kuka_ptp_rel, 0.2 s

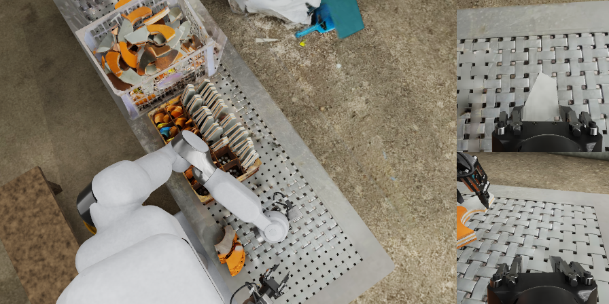R joints -90 54 -4 94 27 5 22, 295 -190 77, 77 16 -61, 21 -98 1, 43. L joints 27 -76 50 -83 -103 16 -72, 402 -32 93, 32 1 -95, -2 -100 -2, 56. Camera 155 -23 1482, 14 23 -96, 84 -54 0

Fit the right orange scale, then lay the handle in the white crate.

R: PTP_REL {A1 -1.22, A2 -1.73, A3 1.10, A4 0.40, A5 1.03, A6 1.08, A7 -0.86}
R: GRIP(44.3)
L: PTP_REL {A1 -1.46, A2 6.91, A3 -3.31, A4 -10.35, A5 -3.90, A6 1.18, A7 -5.31}
L: GRIP(15.1)
